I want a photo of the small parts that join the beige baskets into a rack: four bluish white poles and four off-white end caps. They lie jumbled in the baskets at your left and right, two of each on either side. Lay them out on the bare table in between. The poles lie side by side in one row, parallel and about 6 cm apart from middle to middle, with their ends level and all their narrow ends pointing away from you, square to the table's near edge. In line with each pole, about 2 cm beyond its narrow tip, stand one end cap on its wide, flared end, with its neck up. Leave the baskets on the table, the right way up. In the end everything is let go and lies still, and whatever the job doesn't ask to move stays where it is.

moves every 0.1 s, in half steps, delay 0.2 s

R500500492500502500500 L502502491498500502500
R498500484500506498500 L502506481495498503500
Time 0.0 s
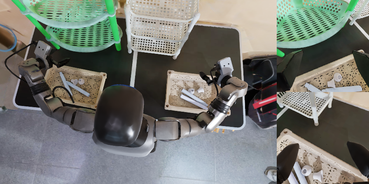C576 R581689327461557572590508542082e571668262 L417681345554559560579488440082e418668279

R498498464497514497500 L503510460489496507500
R499496449497518495500e500502438 L506512443486494509500
R501492424491522490500e500492420 L506516419481492517500e483494424
R494486411487520489500 L504518403476490520500e482484414
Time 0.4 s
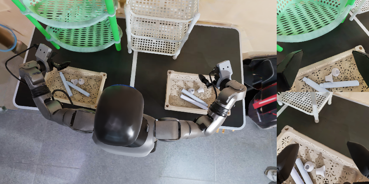C576 R581690322465560572592508538082e570669257 L417683340552564557580487441082e417669274

R496482402480514486500 L505516394470494523500
R499484398474506485500 L504512399471496525500
R504486409473498488500 L498514410471498527500
R507486424475492487500e496444448 L495512423475500526500
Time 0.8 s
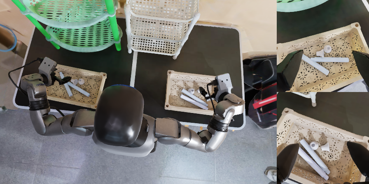C576 R581691305477571567596505527082e570666243 L417689322540580545584488447082e415666261

R507488449482492492500e497448462 L492508446482502520500
R501490467489490496500 L492506463487502515500e496468474
R502490489 L492502481494498508500e497474486
R505494495 L498500492
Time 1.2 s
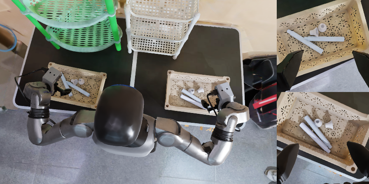C576 R582690290480583552595504531082e569658235 L417692310528591531584492447082e414662253

R503498497
R505498497 L496498499
R505498495 L496498499
R505500495 L494498499
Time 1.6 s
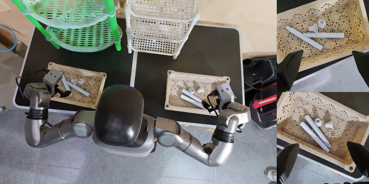C576 R582689290479583552594503533082e569657234 L417692308526592529584493447082e414660251

R505500495 L494500499
R505500495 L493500497
R505500495 L493500497
R505500495 L493500497
R503500497 L495500497
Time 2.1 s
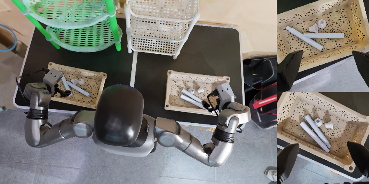C576 R582689290479583552594502533082e569657234 L417692308526592529584493446082e413659251

L493500497
L496500499
L496500499
L495500497
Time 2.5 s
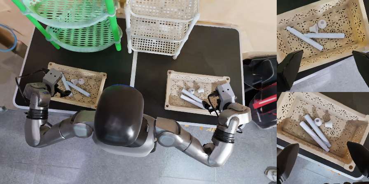C576 R583689290480583552595503532082e569657234 L417692308526592530584493447082e413660251

R501506504502494500500 L497508503500504500500
R500512510504488499500 L498512511502510500500
R498524519501472496491 L504530526503526497485
R498530525501460494491e507486513 L506540537505538497485
R497540531495442489485e514472526 L514558552507554494478
R494542536493428485490 L519570557505562493485
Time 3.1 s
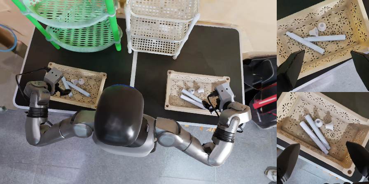C576 R583691291477582552592502538079e569658234 L418693311529591529580493441076e413660252

R492542537487422478488 L520574553503560493484
R492542528480420474492 L517572539497552495491
R494542520476422465490e511446565 L511560520493538497494e509508555
R495542513474424459494e504436565 L506548507494526499500e507502541
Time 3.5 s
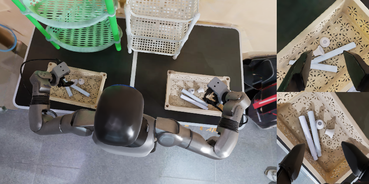C576 R583697298467588534566496575060e573652242 L423703324543587523553496415049e413663264

R493538514477428454493 L499530496494514499500
R493534514481430453495 L502514498498506498500
R494534512486434446494 L500504498
R495532507491436443500
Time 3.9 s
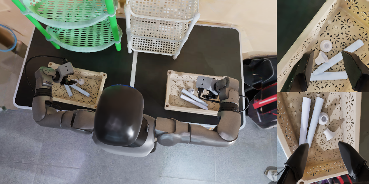C576 R584702300480597511530496595051e574642253 L424710326546587514539494408046e415664271

R496530509498442439500e487476523
R499524513504444436500
R500514518511452442500
R497506523516460451500
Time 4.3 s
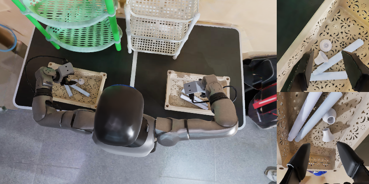C576 R585708303516599501486501599045e570633261 L424711326546588513538493408046e415664272

R502504516515474466500 Le497486503
R503500512513482475500e501510512 Le497484503
R503494514511490487500e507512496
R503492514508494492500 L502504500
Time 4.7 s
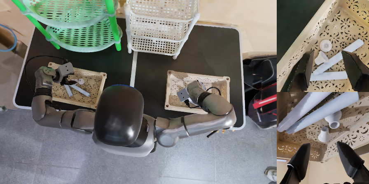C576 R585709305540591511464504593045e568631267 L424710326546588513538494408046e414663272

R503492512505498495500
R503496503
R503496503
R504498501
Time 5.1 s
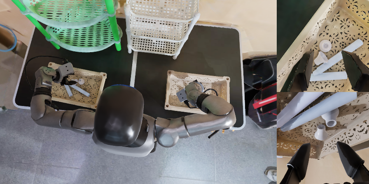C576 R585708307543589516461502592045e568632267 L425710326547588513538493408046e414662272

R504498501
R504498501
R504498501
R504498501
R504498501
R504498501
R506498501
R508504500 L504508501
R510510500 L506518501
R517526502 L511540504
R520536508 L511558504
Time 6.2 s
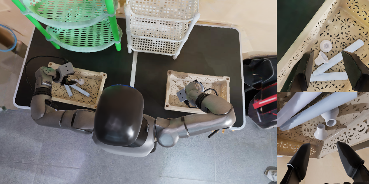C576 R586708307544588516461502592045e568632268 L425711326547587513538493408046e414662272

R523542511e501530522 L511562502
R520540516506504501500e508542508 L508558498
R516528525508500500500 L503540497
R511518532510498500500 L502528498
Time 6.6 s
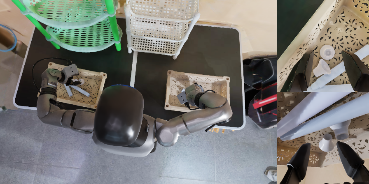C576 R588716305544589513462506592045e567635272 L427718328548586514539494408046e416667274

R508506527510498498500 L499514496
R506502519508498498500 L501508496
R502500508 L501504496498500500460
L501504496498500500460
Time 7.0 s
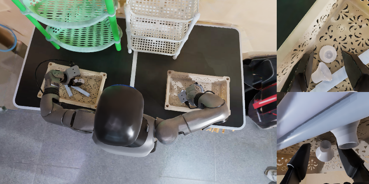C576 R591721308545588516463502593045e568641273 L428723328547587514539493408046e418670275

R502500500498498500460 L502504498498500500468
R502500498498498500460 L502504498498500500483
R503502495498500500469 L501504496498500500484
R503502493498500498485e506508488 L501504496498502500484
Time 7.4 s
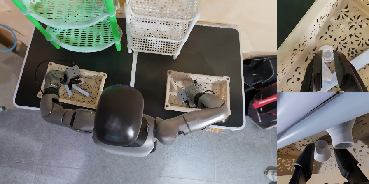C576 R590721309544588517462501592024e569642272 L428723328547587514539493408017e418670275

R503500493498500498485e507508486 L501496496
R503498497500500500485 L501488496
R501492496 L502468498
R503484495 L502450500
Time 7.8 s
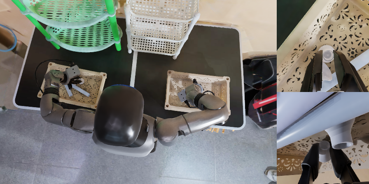C576 R590721310544588518462501592016e569643271 L428723328547587514539493408017e418670275

R503464497 L504440501
R506448501 L506438501
R504448499 L507454503
R502462498 L504470501
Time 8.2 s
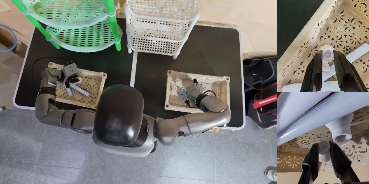C576 R590718309543589516462501593016e570641269 L427715327546588513539493408017e416665274

R500470500 L504484501
R500476502 L502488500
R502478502 L502490500
R503482503 L500494500
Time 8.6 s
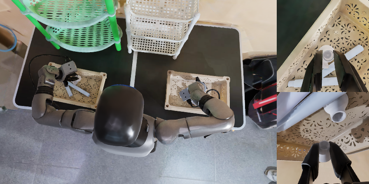C576 R590712308543589516462502592017e571638264 L428710328547587513539493408017e414663273

R505482503 L500496500
R503480503
R504480501
R502486502
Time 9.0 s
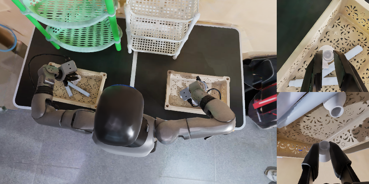C576 R590709309543589516462502592017e571638263 L428709328547587513539493408017e414662273

R503490503
R503492503
R505494503
R505494503
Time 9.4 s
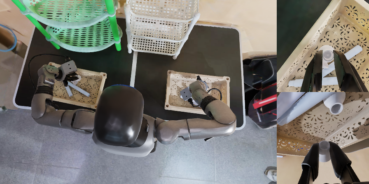C576 R590708308543589516462502592017e572637262 L428709328547587513539493408017e414662273

R505494503
R505494503
R505494503
R505494503
R505494503
R503496503
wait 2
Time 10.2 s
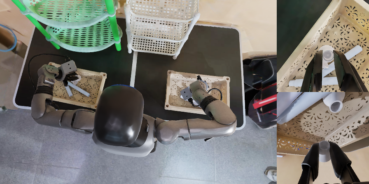C576 R590707309543589516462502592017e572637261 L428709328547587513539493408017e414662273

hold
L511498504502498498490
L522496507505496493490
L549490516509490486490
L571488523512486479490
L602484534512480473490
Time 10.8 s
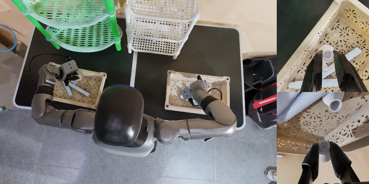C576 R590707309544588517462502592017e572637261 L430708328548586515540493408017e415663273

L620482540514476470490
L635488543513474475490
L640498538510472481490
L640516538502470491490
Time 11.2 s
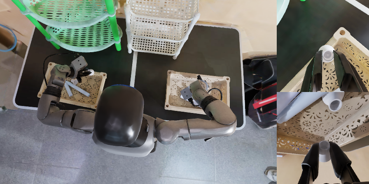C576 R590707309544588517462502592017e572637261 L447705335558576529550495413017e417669274

L637528534496470501490
L626546531486470511490
L616558525478470521490
L591562522475472526490
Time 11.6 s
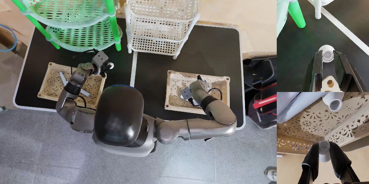C576 R590707309544588517462502592017e572637261 L472706344558570542564493424017e430680283

L571562517475476526490
L543548511481484523490
L532534507488490517490
L515518505494496512490
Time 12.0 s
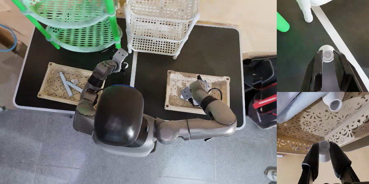C576 R590707309544588517462502592017e572637261 L488715348543581540576491436017e449685293

L515506501
L511496502
L515492501504506501490
L516492500504506501490
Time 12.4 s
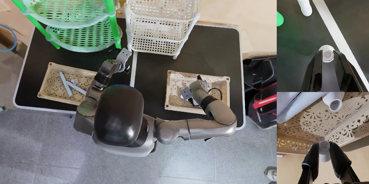C576 R590707309544588517462502592017e572637261 L489719349536586537580492441017e455684295

L516492500504506501490
L516492500504506501490
L518492500504506501490
L518492500504506501490
L516492500504506501490
L517492502504506501490
L517490502504506501490
L516492500504506499490
L516492500504506499490
L516492500504506501490
L516492500504506501490
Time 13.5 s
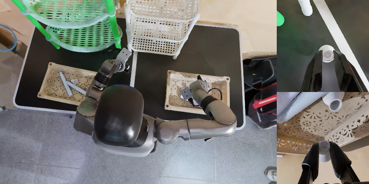C576 R590707309544588517462502592017e572637261 L489719349535586537580492441017e455684295

L516492500504506501490
L520496499504506499490
L524498499504506499490
L528506498504508501490
L532514495504508501490
L526518496504508501490
L522516499504506499490
L518510500504506501490
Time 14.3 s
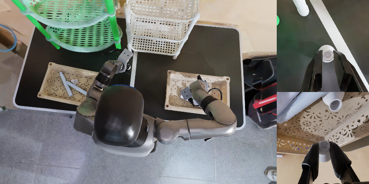C576 R590707309544588517462502592017e572637261 L491721348536586536579492440017e456684295

L518504500504506501490
L520498498504506499490
L518498496502506500490
L518498496502506502524
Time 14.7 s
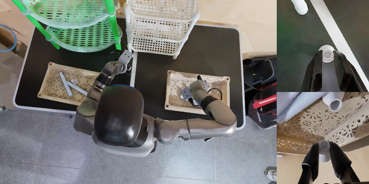C576 R590707309544588517462502592017e572637261 L491723349536586538580493440017e456685294

L518498496502506502524
L518498496502506502519
L518496496502506500500
L516490496502506500500
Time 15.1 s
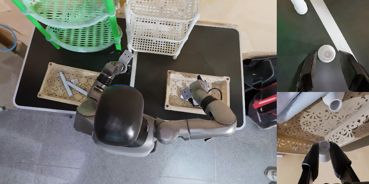C576 R590707309544588517462502592017e572637261 L491724349536586537580493440037e456685294

L515484494502506500500
L515468494502506500500
L515452494504506499500
L515442494504506499500
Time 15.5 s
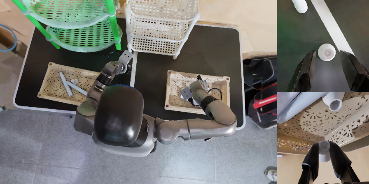C576 R590707309544588517462502592017e572637261 L491723348535586537580493440039e456685295

L516434496504506499500
L516446498504506499500
L518458496
L518476496
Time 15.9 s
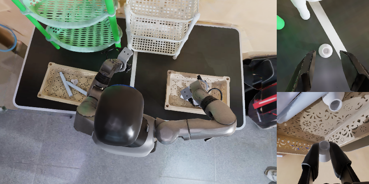C576 R590707309544588517462502592017e572637261 L490716348535586537579493440039e456684296

L518482498502506500500
L518488498504506499500
L518490498504506499500
L518492498504506499500
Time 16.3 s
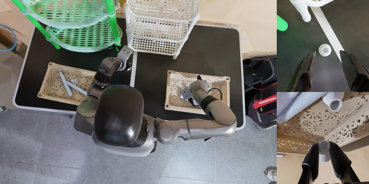C576 R590707309544588517462502592017e572637261 L490712348535586537579493440039e457683297

L518492498
L518494498
L518494498
L518492498
L518494498
L518494498
L518494498
L518492498
R495498495497504505490 L507492494502512500500
R490498492496508511490 L493492489500516502500
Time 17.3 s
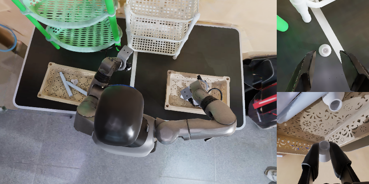C576 R590707309544588517462502592017e572637261 L491711348536586537579493439039e456682297

R480494484495516524490 L470490476497530503500
R472492478493524534490 L459490462491542504500
R456488471495536550490 L429492449488558509500
R445488467497544560490 L422494436484572510500
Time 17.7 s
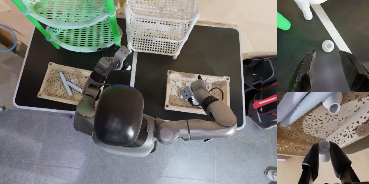C576 R589707308540591514465501594017e572637261 L487711347537586534575494435039e452681298

R437484467503550569490 L406494429485580514500
R434482470506550570490 L408498422483586514500
R433480474512552571490 L401504426489586517500
R432478479518552570490 L395506434494584520500
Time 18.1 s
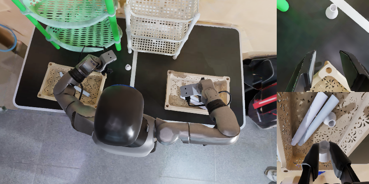C576 R579706300507600506494494600016e572636253 L467709337536592511545493411039e428665295

R430478483524552568490 L396508438498584519500
R429478487527552566490 L393508444502582518500
R430478491529552563490 L396510450506578515500
R429478494532554560490 L400510455507574513500
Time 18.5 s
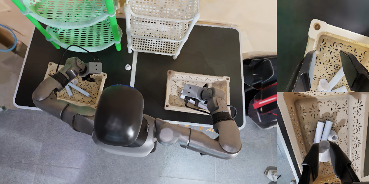C576 R567703295472594522531487594016e571637242 L449710325526596491499491400039e417653286

R428480500536554558490e468538423 L416510466507564511500
R429480502538554557490e460546423 L428510471506554509500
R426484509541552552490 L448508481503538505500
R425488511540552550490 L460506485503526503500
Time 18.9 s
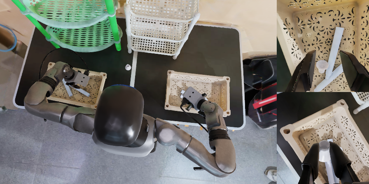C576 R555699297457572554566484574016e566642229 L434712316514598486459493409039e415648280

R420488526543552544490 L475504491501512504500
R420492535544554541490 L487504495
R417502550538550532490 L489502498
R417512560535548527490e475630536 L492502500
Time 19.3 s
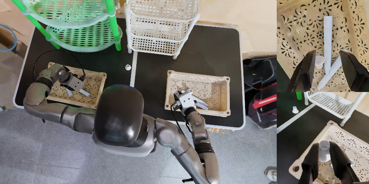C576 R544696303466541585590488542016e559654220 L428713313511598486445494416039e415648280

R416532574521542520490e470646577 L492500500
R422550579509538514490 L494500499
R429574586490530509490 L494500499
R436588590478524503490 L494502499
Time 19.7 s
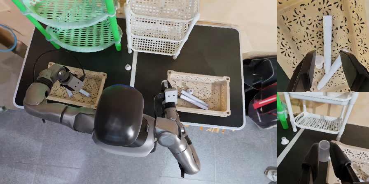C576 R533695320491514599599496510016e552677228 L428713313510598486445493416039e415648280

R447598590466516502490 L492500500
R456604588459510501490 L492500500
R467596573458504505490 L492500500
R477584561463504506490 L492502500
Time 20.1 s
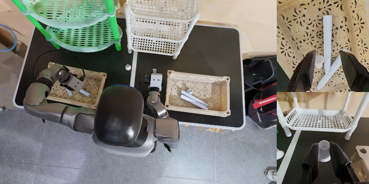C576 R524708338506523597600499494016e540694250 L428713313510598486446493416039e415648280

R484560538473502506490 L494500499
R485542526481500506490 L494500499
R488520511491498504490 L494500499
R487502505 L492500500
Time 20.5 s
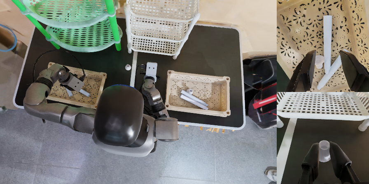C576 R522722348509543590599499490016e533696263 L428713313510598486445493416039e415648280

R486492501 L492500500
R484488504503496503490 L492500500
R484486504505496503490 L492500500
R484486504505496503490 L492500500
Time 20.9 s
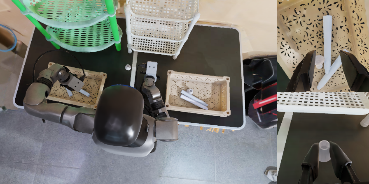C576 R523725348510547588599499489016e533695265 L428713313510598486445493416039e415648280

R484486504505494503490 L494500499
R484486504505494503490 L494500499
R484486504505496503490 L494500499
R484486504505496503490 L492502500
R486486503505496503490 L492500500
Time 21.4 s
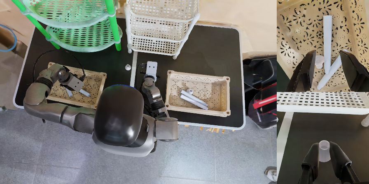C576 R523726348510547588599499489016e533695265 L428713313510598486445493416039e415648280

R486486503505496503490 L492500500
R486486503505496503490 L494500499
R484492504505494503490 L494508499
R482500504505494503490 L494516499
R480510502505494503490 L493532497500496500500
R480516502504494501490 L495546495
R482512502504494501490 L495554495
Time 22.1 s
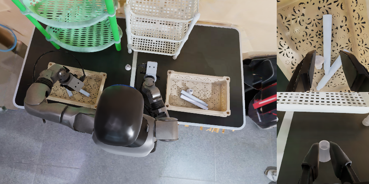C576 R522727348509547588599500489016e533695265 L428715313510598486446493416039e415649280

R484504502504494501490 L495554497
R484496502507494503490 L493546495
R484490502506496501490 L493538495
R484488504504496501525 L493526495
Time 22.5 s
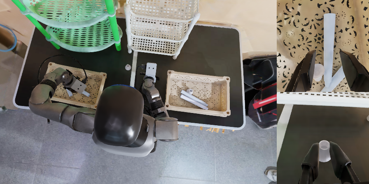C576 R522730348509547588599500490016e532696265 L429723313511598486447494416039e415655281

R486488501504496501525 L495518497
R484488502504494501520 L495508497
R484486504505494503500 L495506497
R485482499504494501500 L495502497500498500460
